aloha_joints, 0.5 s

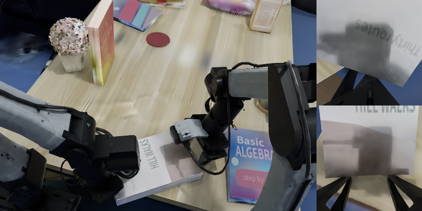R joints 24 103 59 -50 -18 -103, 238 -88 24, -17 26 -95, 81 59 1, 78. L joints -71 65 25 -42 -3 -40, 64 96 10, 10 -11 -99, -52 -85 4, 0. Camera -230 -61 696, 66 12 -75, 26 -96 8
[-1.240, 1.142, 0.431, -0.726, -0.060, -0.690, 0.00, 0.419, 1.790, 1.036, -0.876, -0.312, -1.797, 0.80]

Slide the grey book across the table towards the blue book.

[-1.302, 1.113, 0.478, -0.782, -0.065, -0.779, 0.00, 0.389, 1.758, 1.013, -0.908, -0.307, -1.852, 0.80]
